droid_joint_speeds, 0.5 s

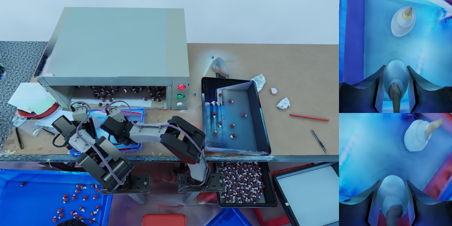R joints 65 106 66 -16 23 26, 229 192 52, 57 30 -77, 51 -86 4, 38. L joints 50 75 37 -18 27 31, 230 349 65, 66 8 -74, 17 -98 4, 32. Camera -159 -4 926, 50 -3 -87, -3 -100 2

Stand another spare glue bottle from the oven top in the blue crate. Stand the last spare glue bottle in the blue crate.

[0.00, 0.07, -0.08, 0.16, 0.00, 0.00, 1.00, 0.01, 0.11, -0.11, 0.22, 0.01, 0.00, 1.00]
